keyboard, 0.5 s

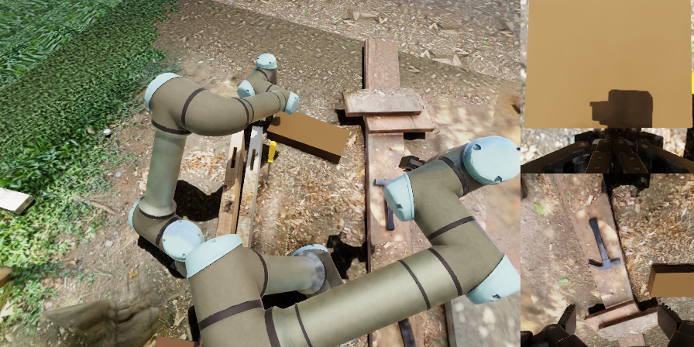R 423 643 387, 21 87 44, -91 0 41, 87. L 45 1023 918, 8 100 -3, -44 1 -90, 0. Camera 1074, 0 85 52, 100 0 0

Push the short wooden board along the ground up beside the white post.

L> f25 w1 x1
